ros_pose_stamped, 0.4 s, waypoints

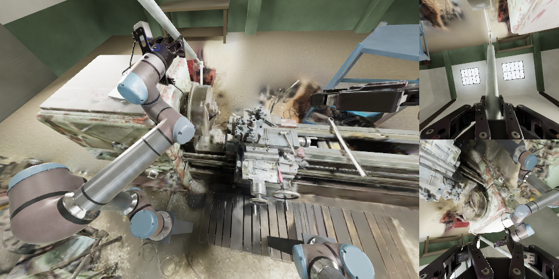R 280 -99 968, 50 71 -50, -65 69 32, 60. L 617 308 953, 99 -15 6, 14 98 16, 30. Camera 31 77 1162, 54 14 -83, 14 -99 -7
right_pose: {position: {x: 0.2795, y: -0.0991, z: 0.9679}, orientation: {x: -0.244, y: 0.831, z: 0.309, w: 0.394}}
right_gripper: {position: 0.0597}
left_pose: {position: {x: 0.6168, y: 0.3078, z: 0.9530}, orientation: {x: 0.106, y: 0.677, z: 0.002, w: 0.729}}
left_gripper: {position: 0.0304}

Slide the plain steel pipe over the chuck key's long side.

right_pose: {position: {x: 0.2796, y: -0.0990, z: 0.9677}, orientation: {x: -0.244, y: 0.831, z: 0.309, w: 0.394}}
right_gripper: {position: 0.0602}
left_pose: {position: {x: 0.6617, y: 0.3075, z: 0.8863}, orientation: {x: 0.103, y: 0.646, z: 0.004, w: 0.756}}
left_gripper: {position: 0.0001}
